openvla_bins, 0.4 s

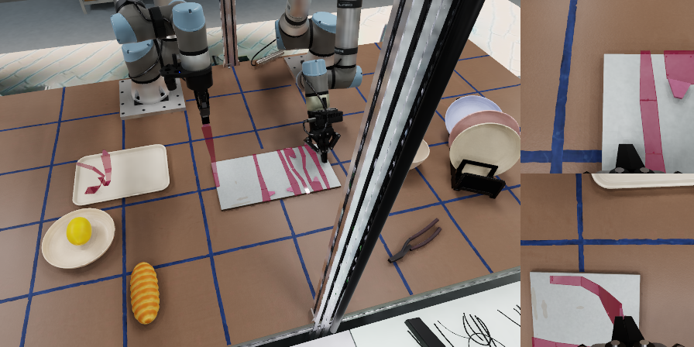R -164 -159 1092, 4 76 64, -24 -62 75, 2. L 218 -47 1241, 14 96 23, -97 18 -17, 0. Camera 918, 0 -67 -75

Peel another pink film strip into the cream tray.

33 124 122 128 128 128 0 128 128 130 130 128 128 1
